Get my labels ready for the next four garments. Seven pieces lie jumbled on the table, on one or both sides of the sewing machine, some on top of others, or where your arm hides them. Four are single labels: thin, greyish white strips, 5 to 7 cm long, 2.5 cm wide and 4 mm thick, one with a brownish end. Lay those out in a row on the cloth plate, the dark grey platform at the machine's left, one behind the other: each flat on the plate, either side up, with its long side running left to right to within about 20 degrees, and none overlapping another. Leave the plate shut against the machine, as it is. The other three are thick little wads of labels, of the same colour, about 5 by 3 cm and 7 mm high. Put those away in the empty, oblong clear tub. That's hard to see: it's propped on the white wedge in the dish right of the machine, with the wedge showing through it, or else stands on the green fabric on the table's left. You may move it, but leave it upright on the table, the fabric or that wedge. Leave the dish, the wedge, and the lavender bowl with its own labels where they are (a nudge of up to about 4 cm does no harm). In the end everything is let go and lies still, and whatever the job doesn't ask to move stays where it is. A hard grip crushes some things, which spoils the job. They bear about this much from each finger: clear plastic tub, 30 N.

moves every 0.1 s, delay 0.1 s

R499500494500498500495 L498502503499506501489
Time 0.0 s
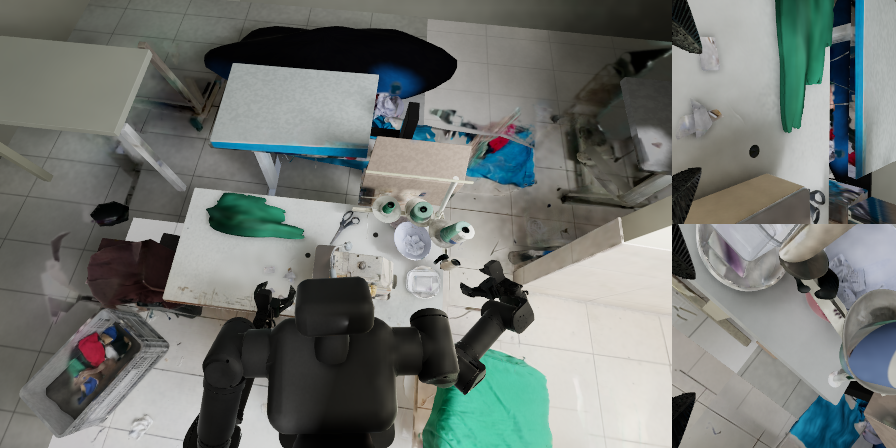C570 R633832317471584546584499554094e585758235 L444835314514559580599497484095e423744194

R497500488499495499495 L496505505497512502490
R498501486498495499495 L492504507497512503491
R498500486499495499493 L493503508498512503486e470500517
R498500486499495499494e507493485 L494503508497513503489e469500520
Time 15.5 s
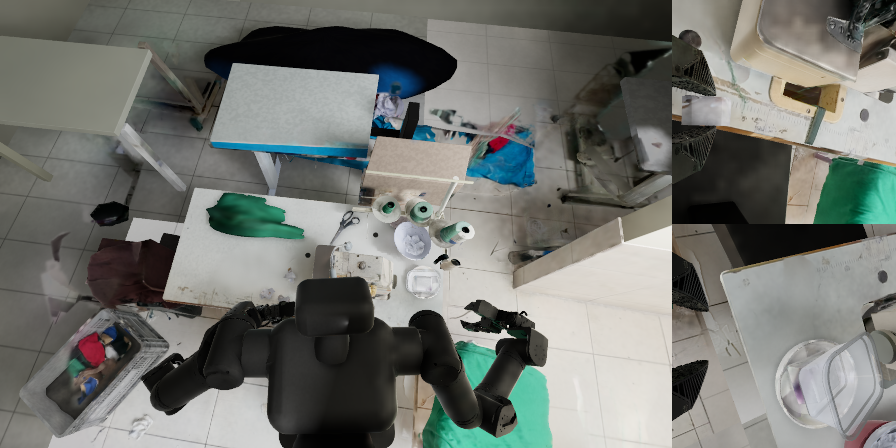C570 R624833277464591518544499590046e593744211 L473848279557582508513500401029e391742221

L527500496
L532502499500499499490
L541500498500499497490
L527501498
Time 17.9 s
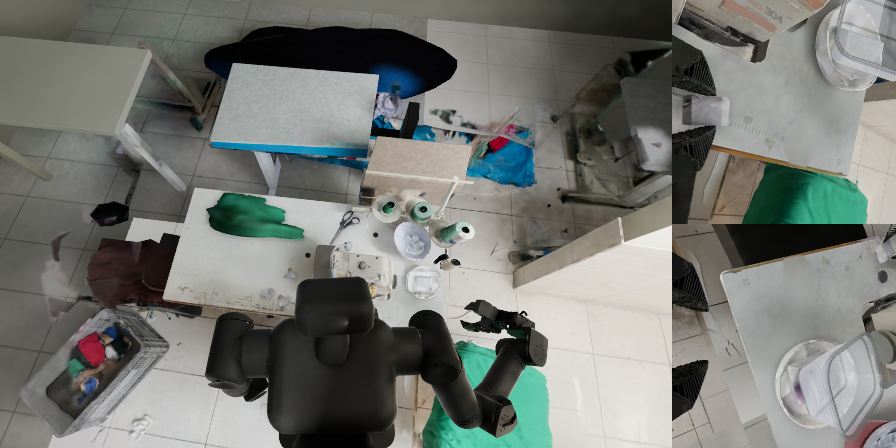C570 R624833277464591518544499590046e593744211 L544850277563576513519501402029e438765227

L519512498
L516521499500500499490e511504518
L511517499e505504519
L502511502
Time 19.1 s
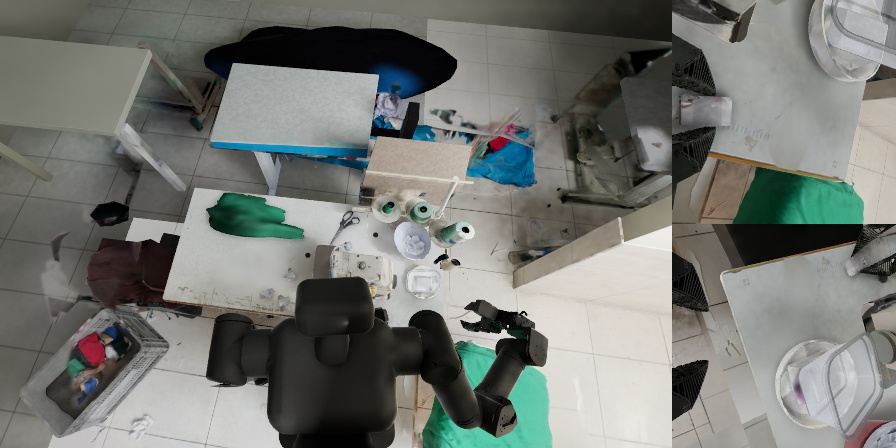C570 R624833277464591518544499590046e593744211 L553859277564576512519500402038e444767237

L501500500500500500505
hold
hold
hold
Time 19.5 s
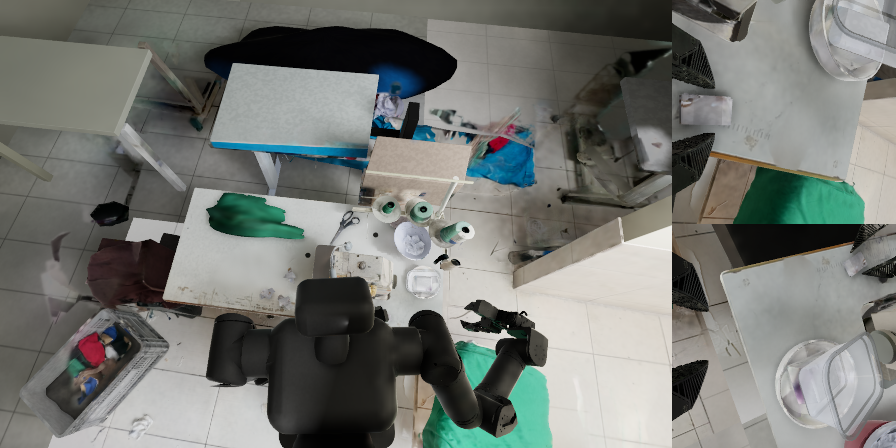C570 R624833277464591518544499590046e593744211 L553859277564576512519500402043e444767237

L500486500
L500472500
L502478498
L501493497e494500503
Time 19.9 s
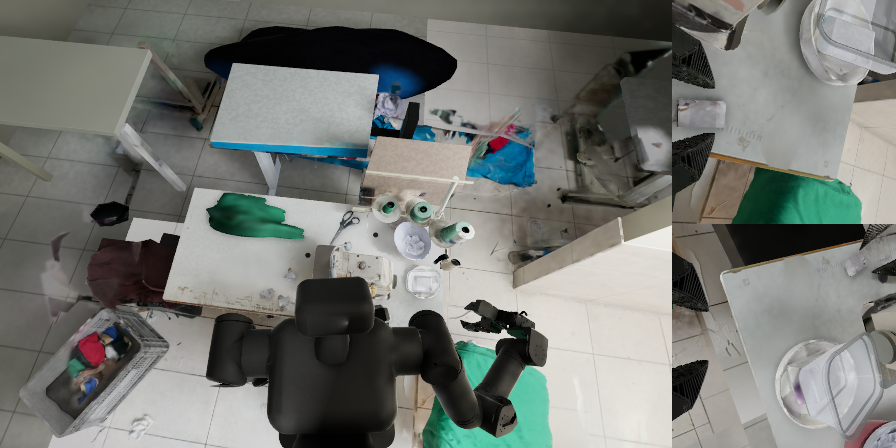C570 R624833277464591518544499590046e593744211 L553853277564576513520500402043e443767236

L499502497e496501505
hold
hold
hold
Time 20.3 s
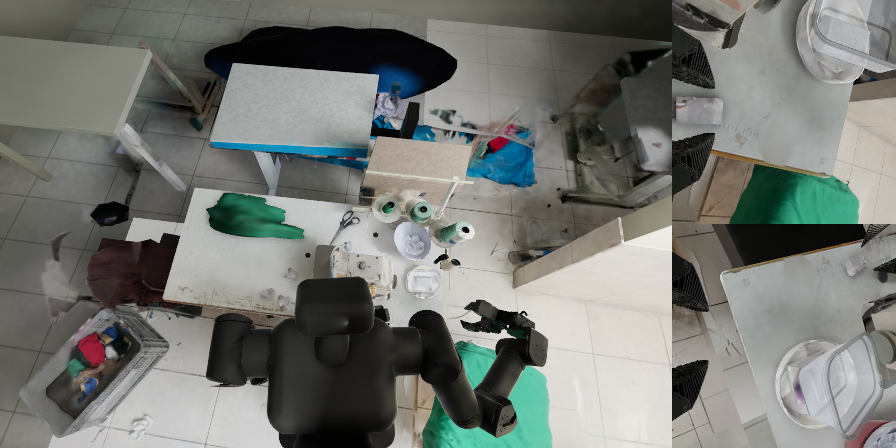C570 R624833277464591518544499590046e593744211 L553852277564576513519500402043e441767237

hold
L485499500
L470498501500499501500
L461500501500498502500
L463498500499498502500
L463499500
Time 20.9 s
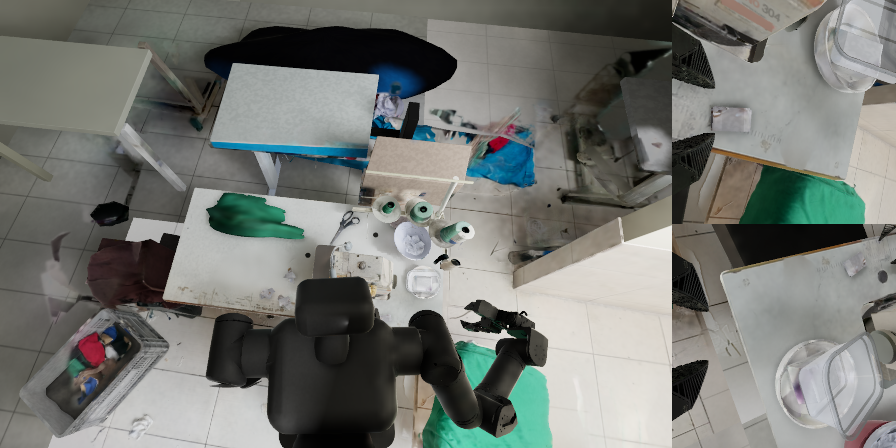C570 R624833277464591518544499590046e593744211 L542851277563577514521500402043e432766235

L463498501500499502500
L462498501500498502500
L464498500e470491498
L463499500499499502500e470490499
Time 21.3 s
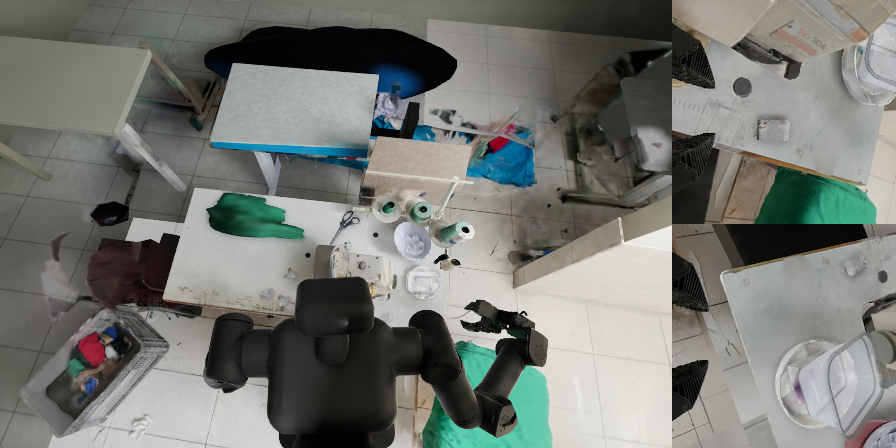C570 R624833277464591518544499590046e593744211 L525850277561578514523500403043e419763232

L462498503
L464497502499498502500
L462499501
L463498500500499502500
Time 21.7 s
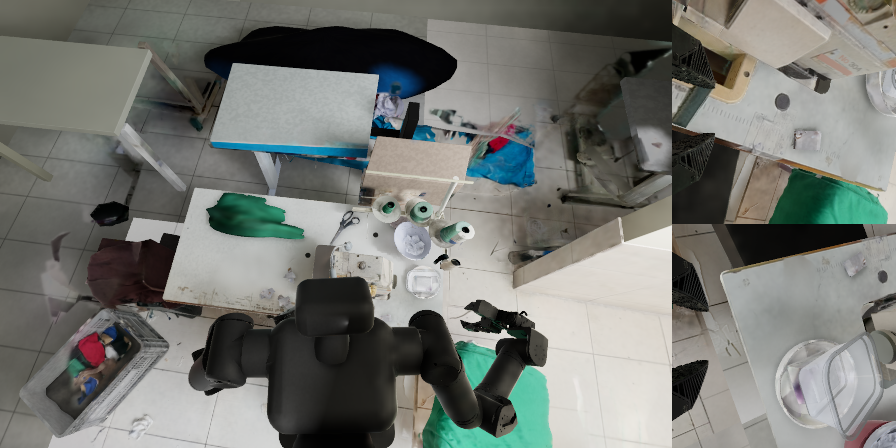C570 R624833277464591518544499590046e593744211 L512850278559580515524500403043e409759231

L462499501500499502500
L464498501499498501500
L462499502499498502500
L462498501
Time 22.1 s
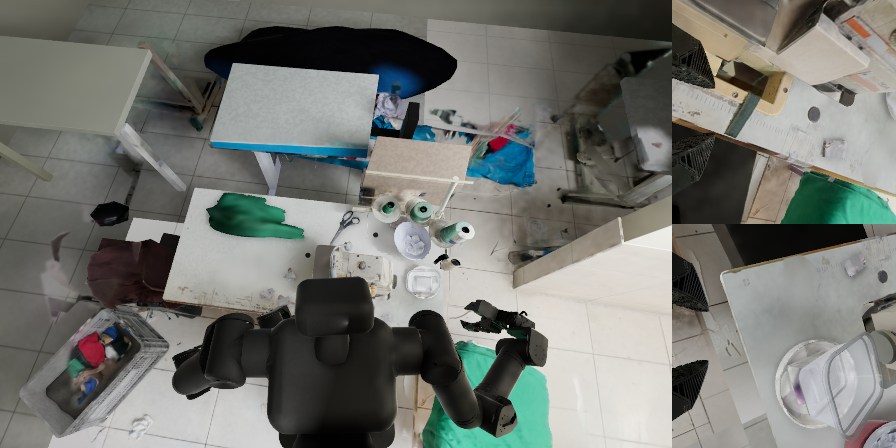C570 R624833277464591518544499590046e593744211 L495849278556581515527499404043e398751229

L463498501500499502500
L461499502500498503500
L463498502
L462498501500499502500
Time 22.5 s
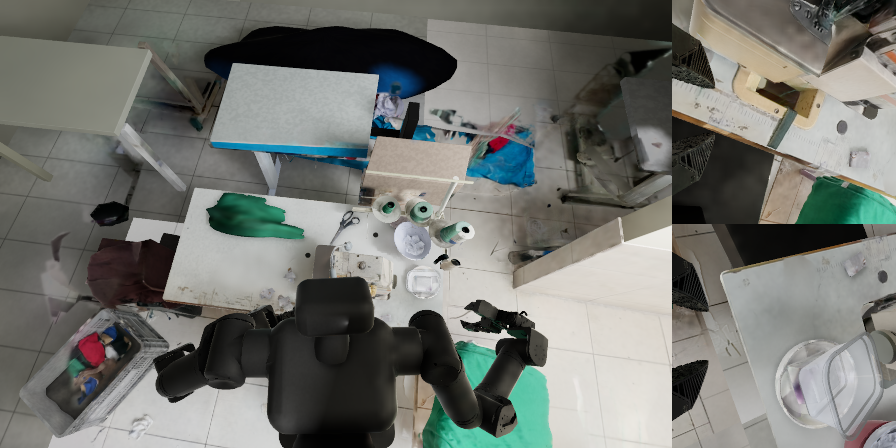C570 R624833277464591518544499590046e593744211 L481848279554582516528500404043e389743229

L462500504500499503500
L463500507500499502500
L463501509500498502500
L463503513499498503500
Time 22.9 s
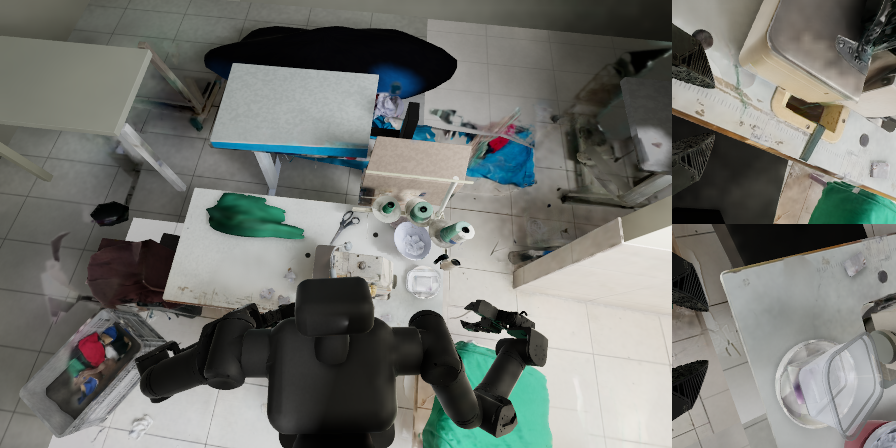C570 R624833277464591518544499590046e593744211 L466848281552584517530500405043e382736230

L466503517499499503500
L469503519
L480502514501499501500e498497500
L484503512500498501500e500500499
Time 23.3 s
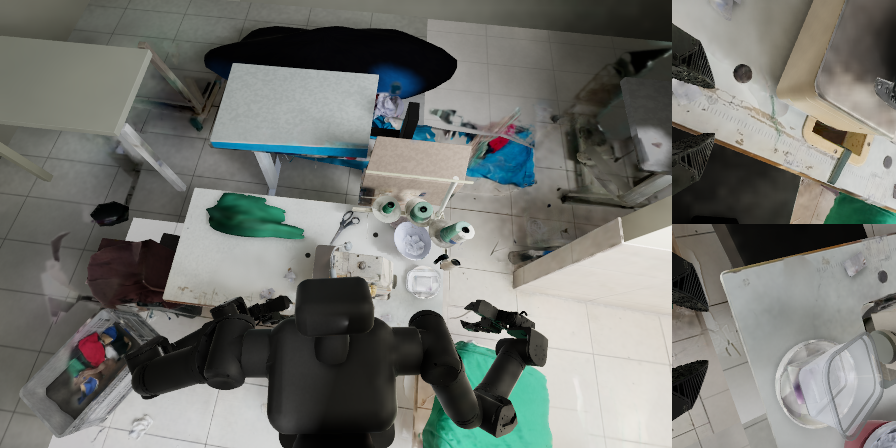C570 R624833277464591518544499590046e593744211 L455849286550585516531500405043e379732233

L488503510
L487503512
L489501512500500501500
L490501510
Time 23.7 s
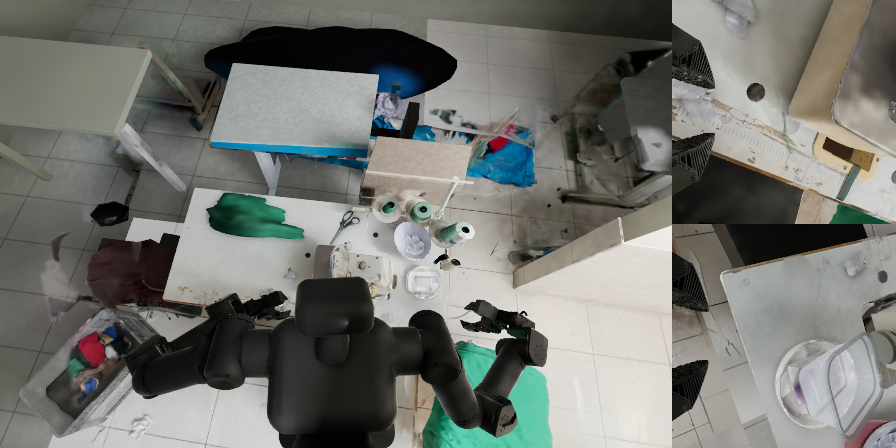C570 R624833277464591518544499590046e593744211 L450850290549586516532500405043e379732233

L492501509
L493501507500499501500
L494500506
L495500506
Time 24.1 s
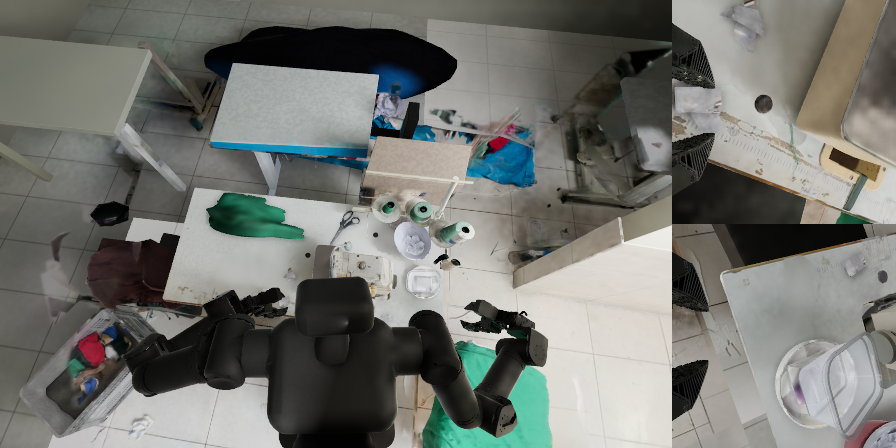C570 R624833277464591518544499590046e593744211 L447850293548586516533500406043e379732234

L495501506
L496501505
L498500503
hold
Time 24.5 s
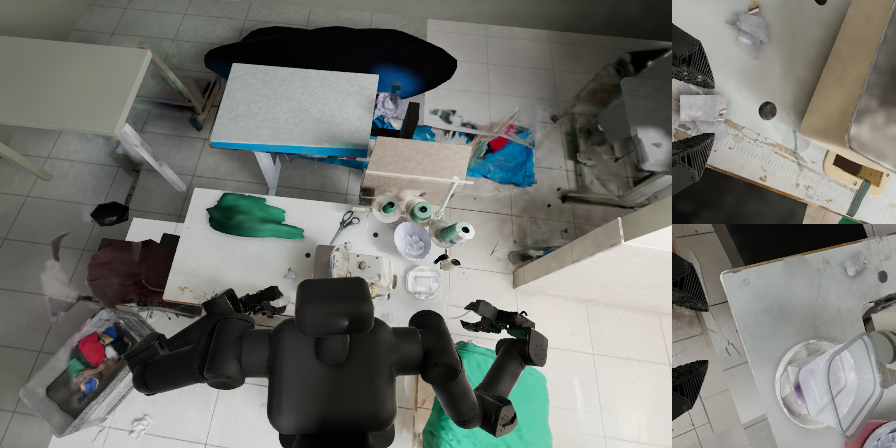C570 R624833277464591518544499590046e593744211 L446851294548586516533500406043e379732235

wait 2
R496502499499499500500e501500501
R487509498496496499500e500500500
R475519497492491497500e498501500
R462525496491487496500e497502499
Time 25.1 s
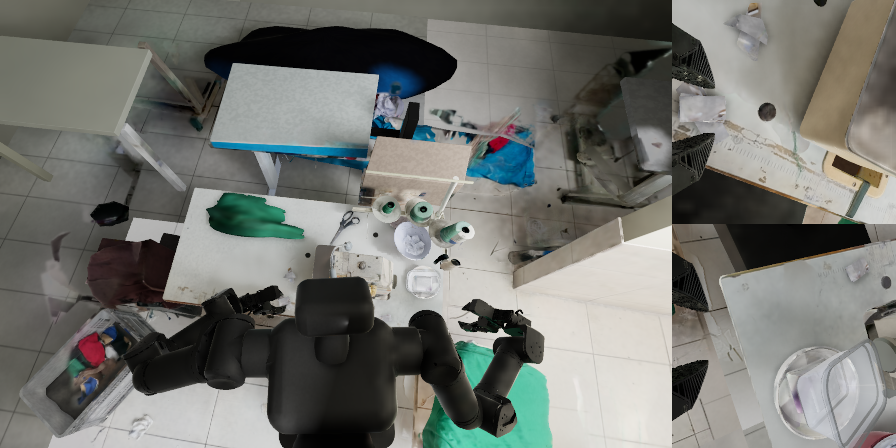C570 R621836276465593513540503592046e592744210 L446851294548586517533500406043e379732235

R452527497491484495500e495501498
R443528495491482494500e494501496
R436524496494480493500e493501495
R431519497497480493500e492500493
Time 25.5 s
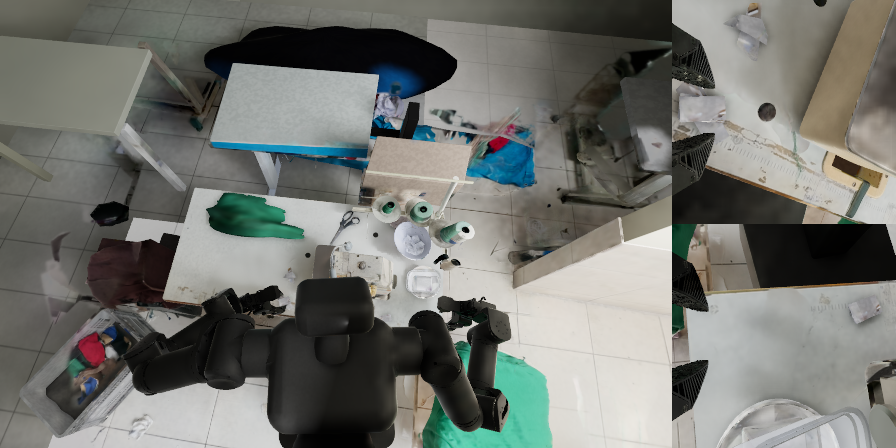C570 R599849274475597492516513598046e590745209 L446851294548586517533500406043e379732235

R427512499500481495500e492500493
R425505501503482496500e492499493
R428498503506485497500e492499492
R432491503507487499500e493498492
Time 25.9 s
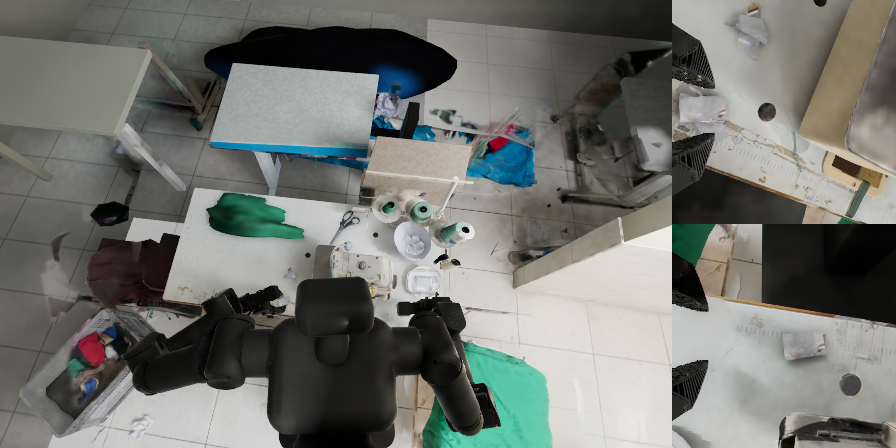C570 R571852275486599491492508599046e587745206 L446851294548586517533500406043e379732235

R442488503507490501500e494498494
R455489503506494502500e496499495
R473492501503497501500e497499497
R488496499e499500499
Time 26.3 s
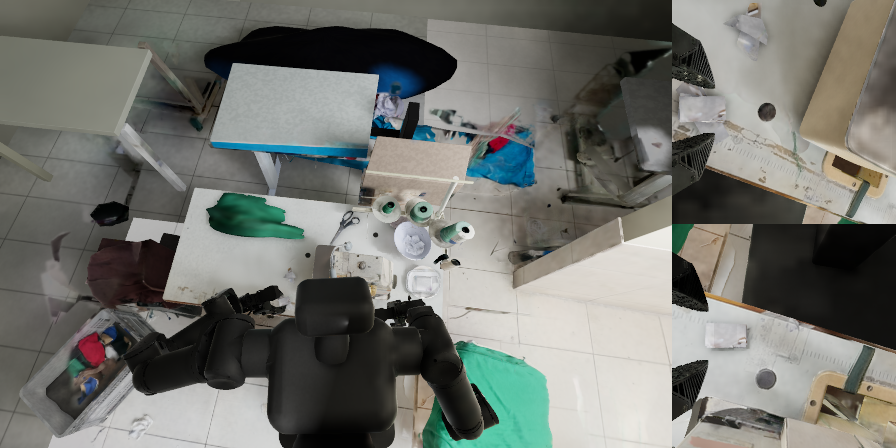C570 R554848276486599497483501599046e585744204 L446851294548586517533500406043e379732235

R497499500
hold
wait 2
R501505500
R501510499
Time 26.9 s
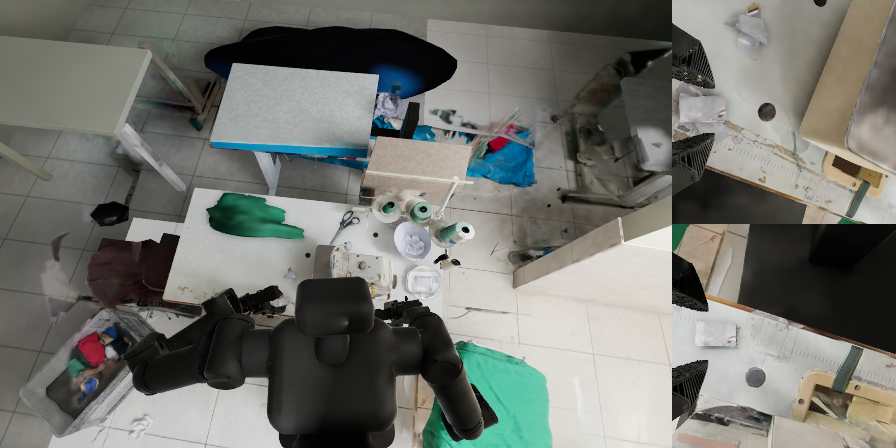C570 R552848276486599497482500598046e584745204 L446851294548586517533500406043e379732235

R500512500
R499510500
R499506501
R500506501500501500500
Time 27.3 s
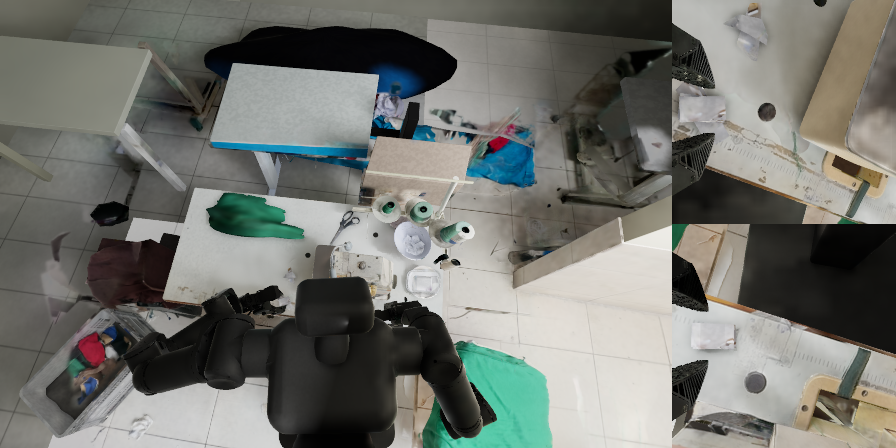C570 R553852276486599497482501598046e584746205 L446851294548586517533500406043e379732235

R500507501
R499508501
R499507501
R499506501
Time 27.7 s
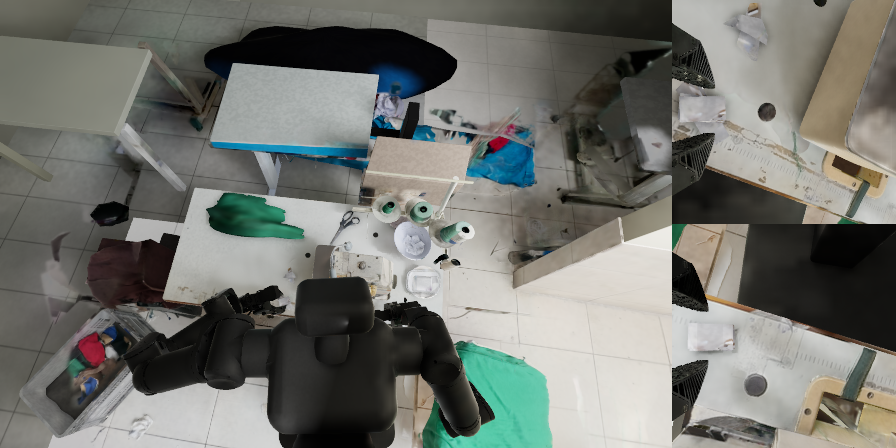C570 R553855275486599497483501599046e583746206 L446851294548586517533500406043e379732235

R500505501
R500505501
R499504501
R499504501
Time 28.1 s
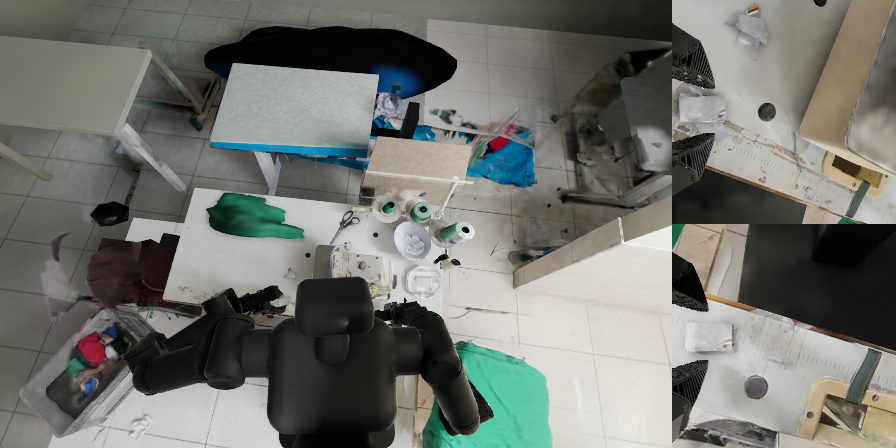C570 R553857275487599497483501599046e583747207 L446851294548586517533500406043e379732235

R499504501
R499505501
R498505501
R498505501
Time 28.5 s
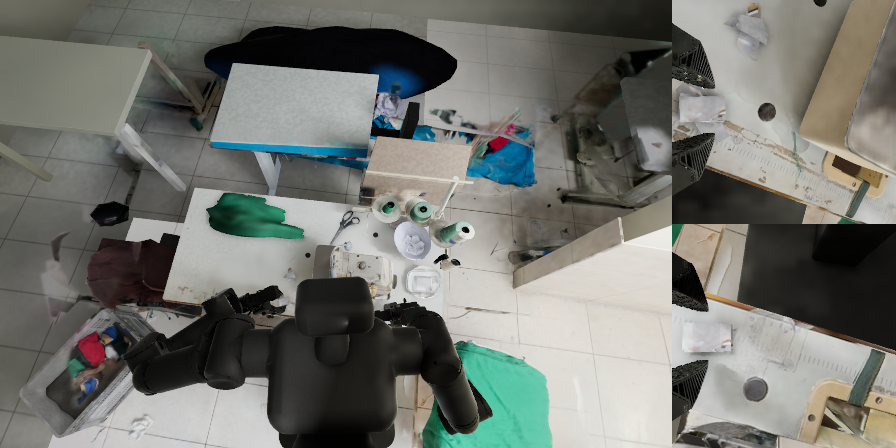C570 R553858275487599497483501599046e583748207 L446851294548586517533500406043e379732235

R499503501
R499502501e504500503
R499503501
R501503501
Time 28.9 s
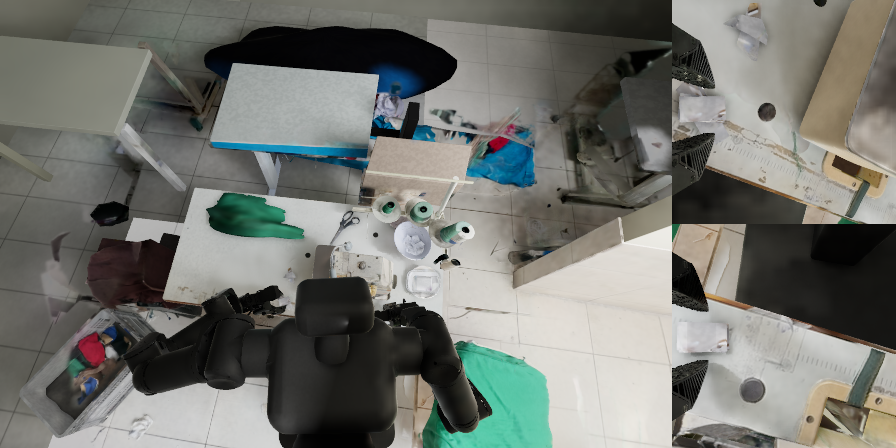C570 R553860275486599497483501599046e583748208 L446851294548586517533500406043e379732235

R500503501
R500502501
hold
hold
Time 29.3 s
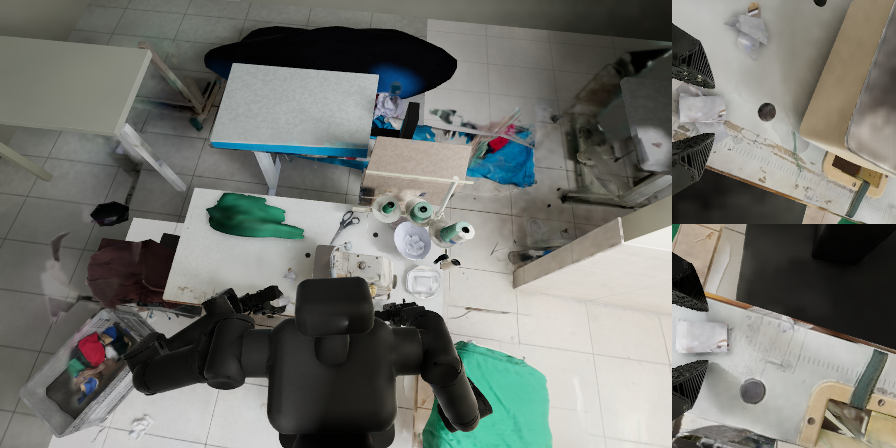C570 R553860276486599497483501599046e583748209 L446851294548586517533500406043e379732235

hold
R500502501
R500502501
hold
R501502499
R501502499
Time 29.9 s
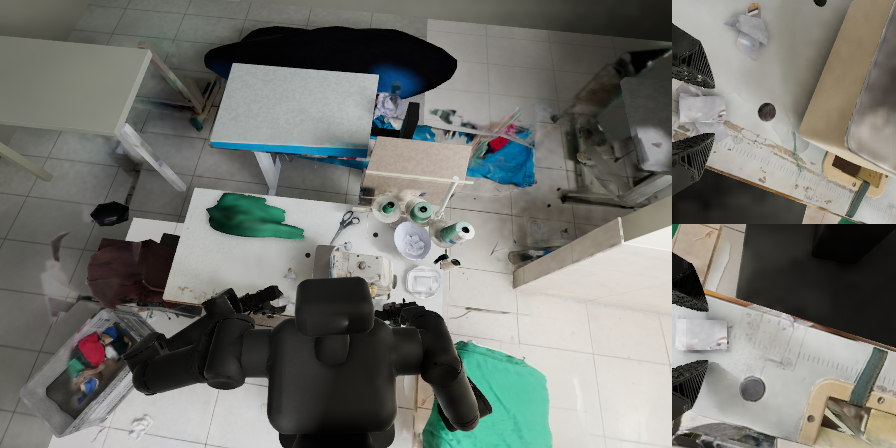C570 R552860276486599497483500599046e583748209 L446851294548586517533500406043e379732235

R500502499
R500502499
R501502499
R501502499
R501502499
R501502499
R501502499
R501502499
R501502499
R501502499
R500499499500503500500
R500496499500505500500
R500497499500503500472
R500498499500501500472
R501499499500500500479
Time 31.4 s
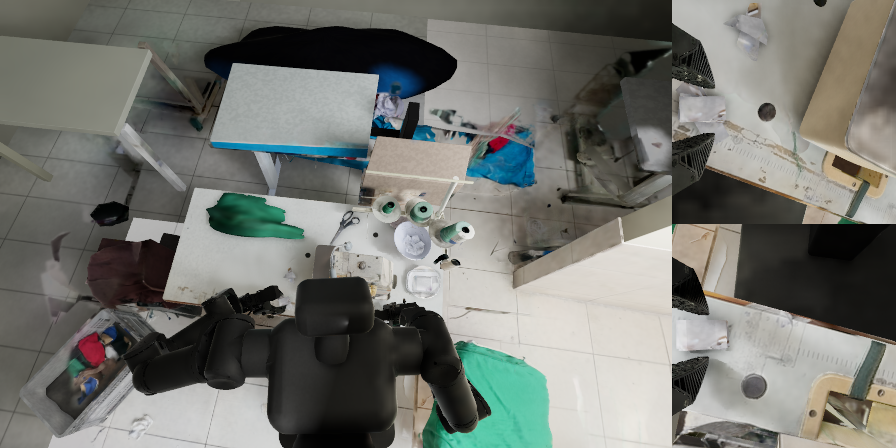C570 R552860276486599498487500599034e582748208 L446851294548586517533500406043e379732235

R501500499500500500490
R501500500500500500490
R501500500500500500490
R500494499
R500488499
R500485500
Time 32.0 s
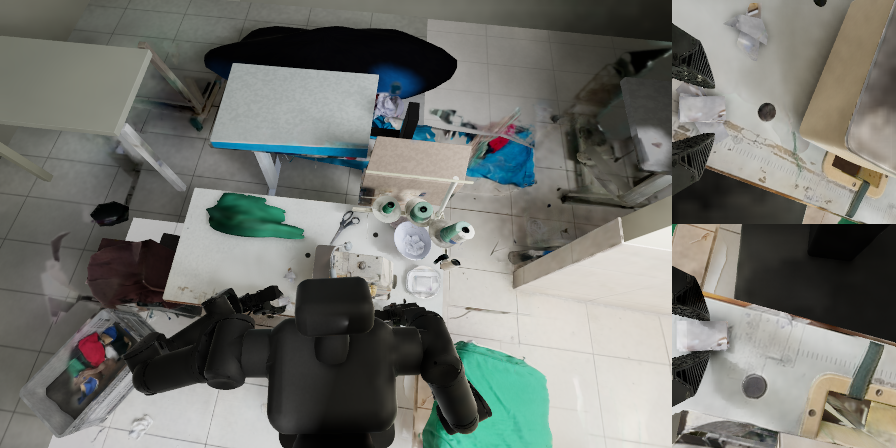C570 R552858276486599498487500599029e583747207 L446851294548586517533500406043e379732235

R501485500
R501485500
R501491500
R501497500
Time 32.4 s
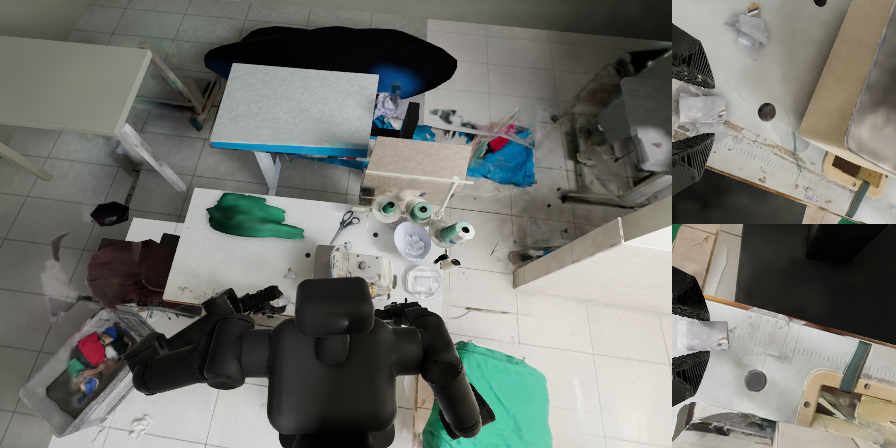C570 R552852276486599498487500599029e584746205 L446851294548586517533500406043e379732235

hold
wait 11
R502499502500502500490e501499499
R509494507501508502490e503497498
R517488514502515504490e507493496
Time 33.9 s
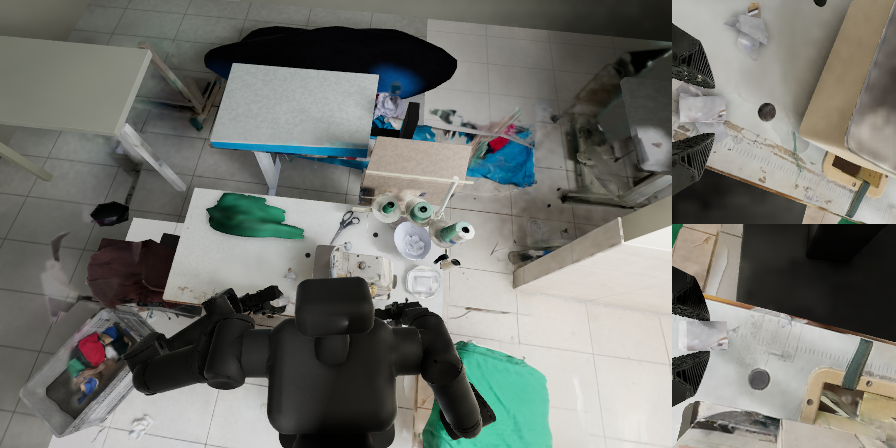C570 R553851276485599499490500600029e584745205 L446851294548586517533500406043e379732235

R527482519503521505490e510490495
R532477521504525506490e512488494
R536474521503527506490e513486494
R537472518502526506490e513486494
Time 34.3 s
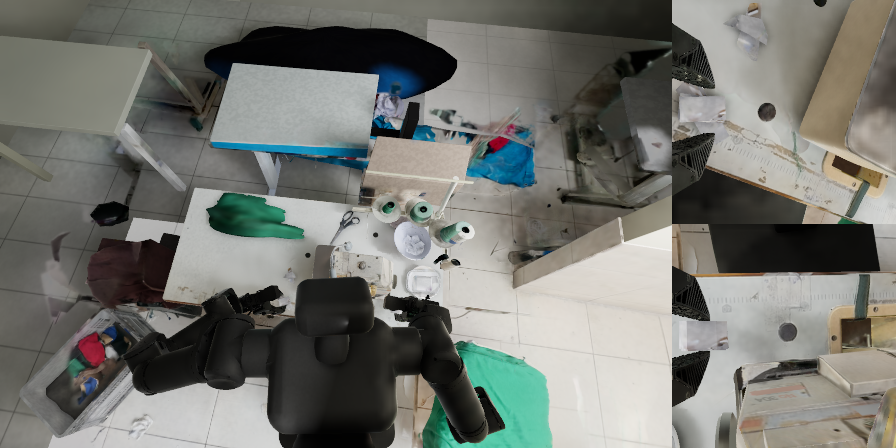C570 R565842285476597510528497596029e589740203 L446851294548586517533500406043e379732235

R535471517502524505490e513485495
R531473512502521504490e512485495
R524477509501517504490e510487496
R517483504500513503490e508490497
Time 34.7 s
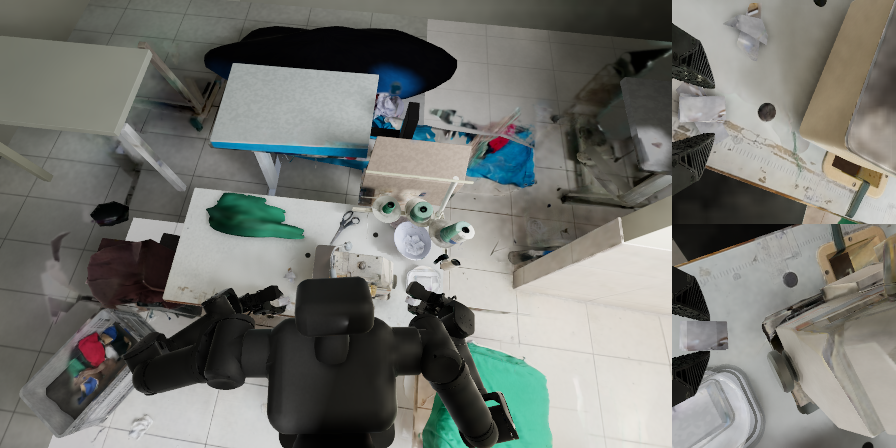C570 R576832291474595519555499584029e593736201 L446851294548586517533500406043e379732235

R510489503500507502490e505494498
R504495501e502497499
R501499500
hold
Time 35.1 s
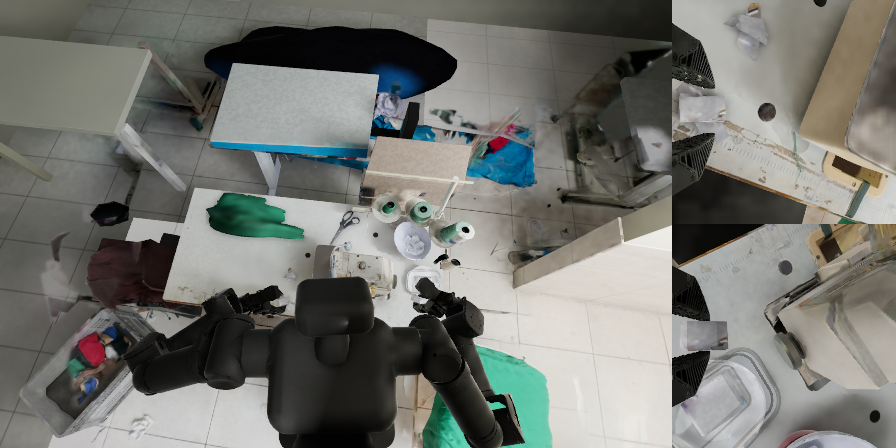C570 R580828292473594521562500578029e595734200 L446851294548586517533500406043e379732235

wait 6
R501501506501505500490
R502501512501509500490
R500500517501511501490
R500499515501508500490
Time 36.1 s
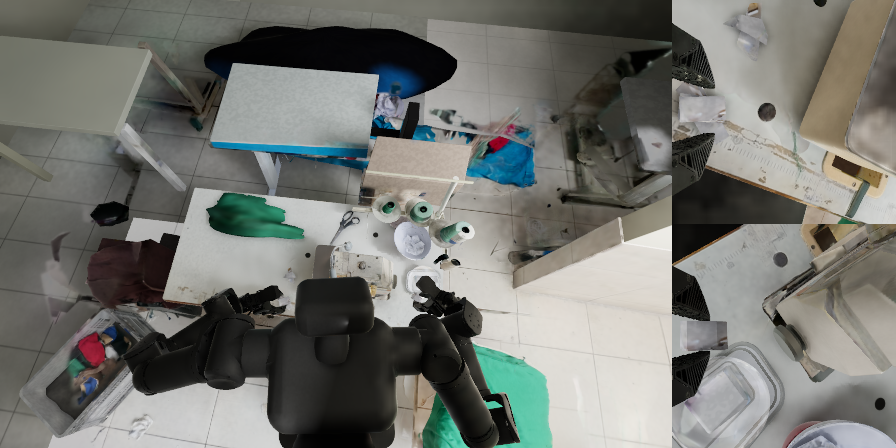C570 R580829293475594523569501572029e593736201 L446851294548586517533500406043e379732235

R500500515502508500490
R501500517502509501490
R501500518501511501490
R502500514501508500490
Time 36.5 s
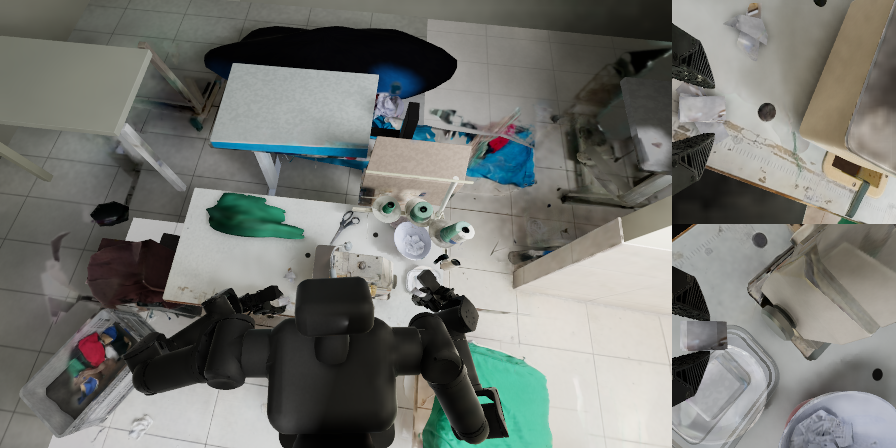C570 R581829299478594527578500563029e589741204 L446851294548586517533500406043e379732235

R500500515502508500490
R502501515501510500490
R501501518501510501490
R501500515501508501490
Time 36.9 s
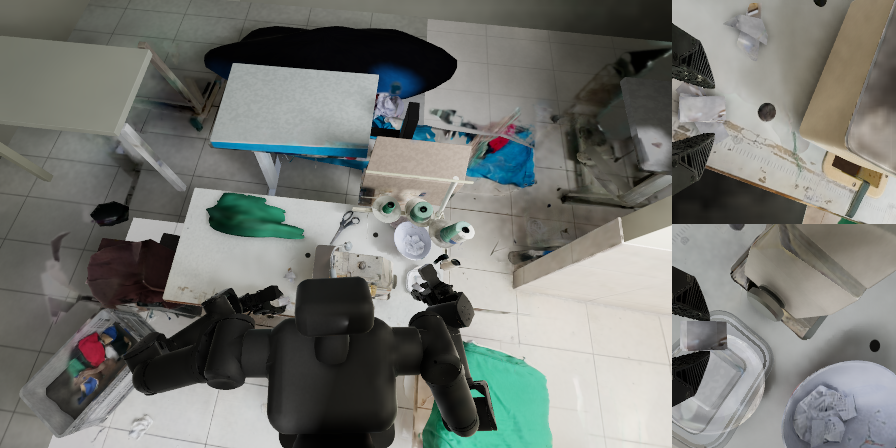C570 R582830304482593531586500552029e585746207 L446851294548586517533500406043e379732235

R502502513501508501490
R503505514501510500490
R503506514501511500490
R501508511501506501490e498506508
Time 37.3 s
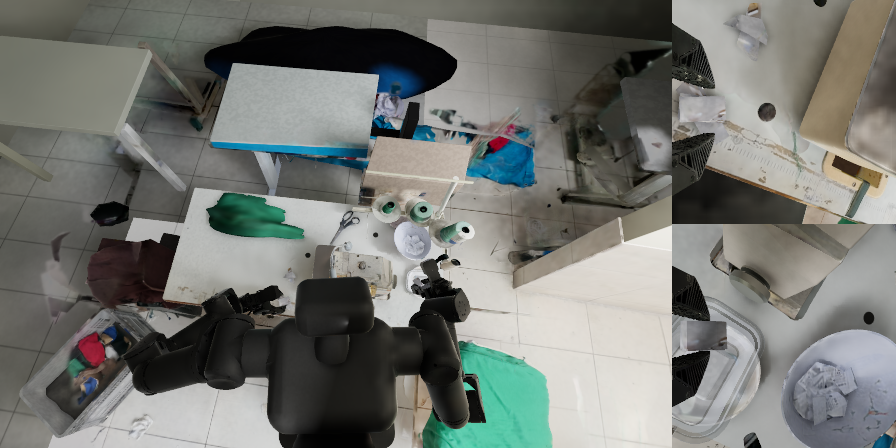C570 R583831309486593534592500540029e581751211 L446851294548586517533500406043e379732235

R503512507e505501505
R507513504
R506513504
R504509503
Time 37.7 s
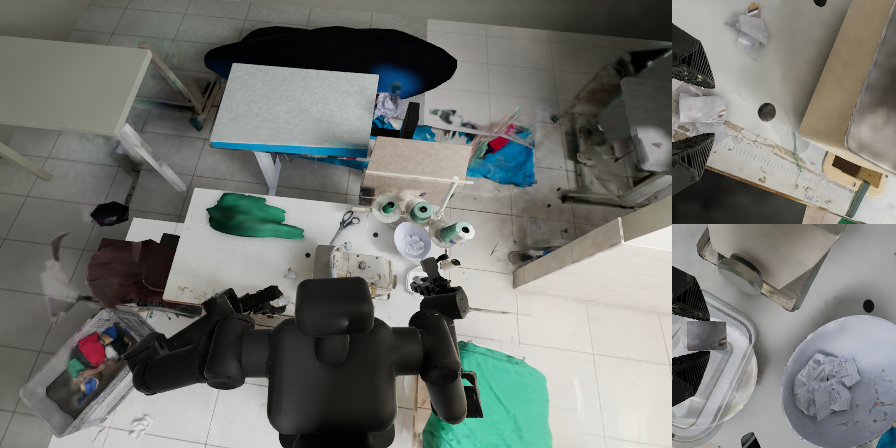C570 R584836311486593535593500537029e580753213 L446851294548586517533500406043e379732235

R504510502
R504512503e506499503
R505514502e507499503
R507513502
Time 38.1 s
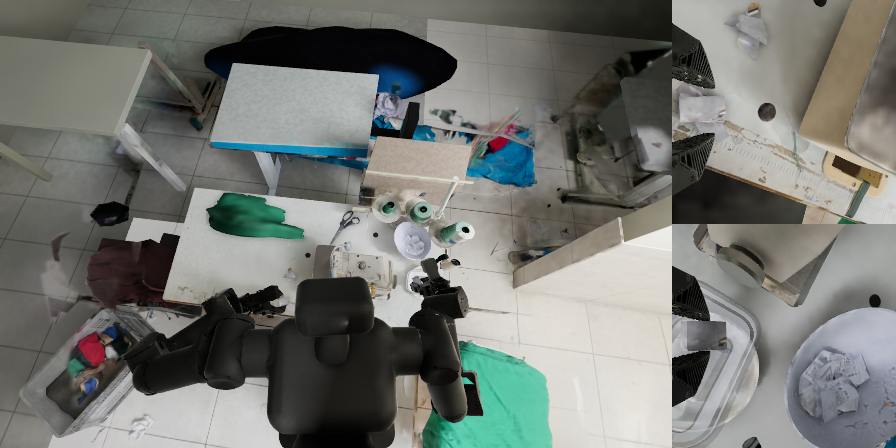C570 R585841312486593535593500536029e581753215 L446851294548586517533500406043e379732235

R504510501
R502504501500500500514
R500501502501500500514
R500500502501500500511
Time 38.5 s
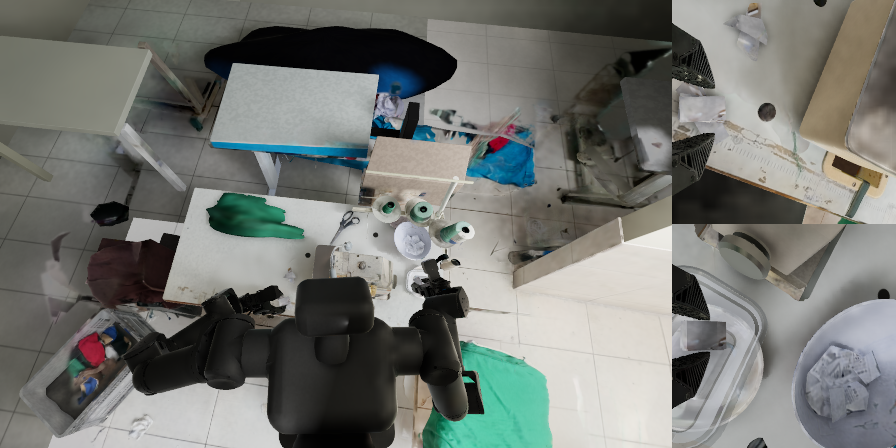C570 R586844312486593535593500537038e582753215 L446851294548586517533500406043e379732235

R500500500500500500505
hold
hold
hold
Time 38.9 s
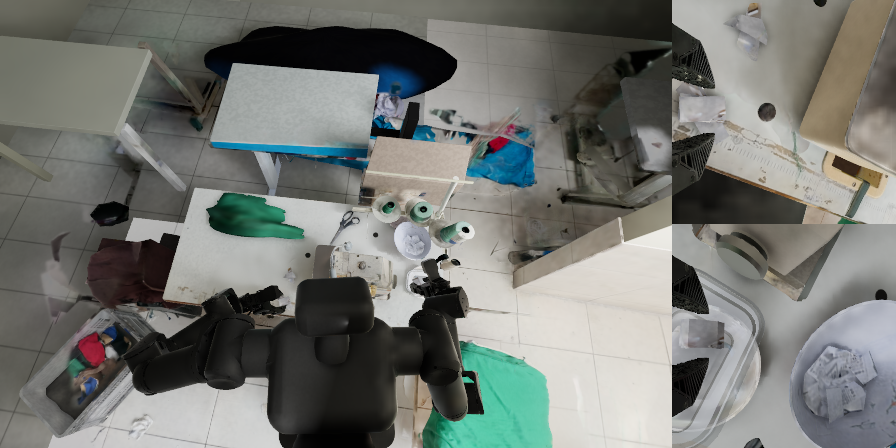C570 R586844312486593535593500537042e581753215 L446851294548586517533500406043e379732235

hold
R499494499
R497489498
R496486499
R496486498e508494496
R496486498e509493496
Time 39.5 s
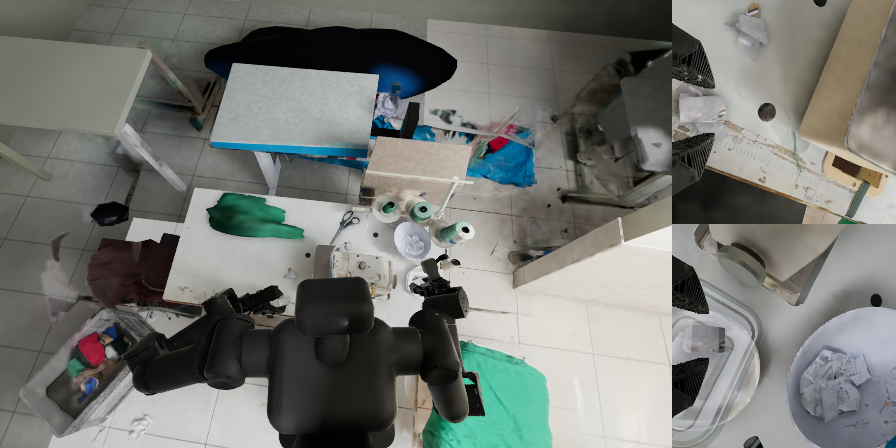C570 R585840311486593535593501536042e582752214 L446851294548586517533500406043e379732235

R497486497
R495486497
R495486497
R496488495500497500500
